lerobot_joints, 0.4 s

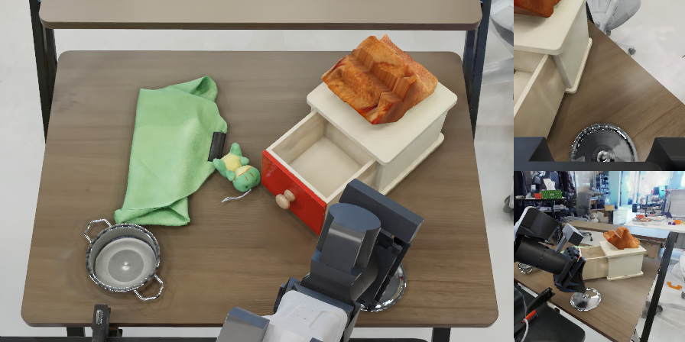R joints -21 114 55 20 9 8, 427 -187 50, 66 -42 -62, -54 -84 -1, 34. Camera -16 -63 1056, 50 2 -87, 4 -100 0
{"j1.pos": -21.1, "j2.pos": 113.8, "j3.pos": 54.9, "j4.pos": 19.8, "j5.pos": 9.3, "j6.pos": 7.6, "grip.pos": 45}

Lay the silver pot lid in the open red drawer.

{"j1.pos": -21.9, "j2.pos": 118.1, "j3.pos": 55.2, "j4.pos": 24.6, "j5.pos": 9.4, "j6.pos": 7.6, "grip.pos": 45}
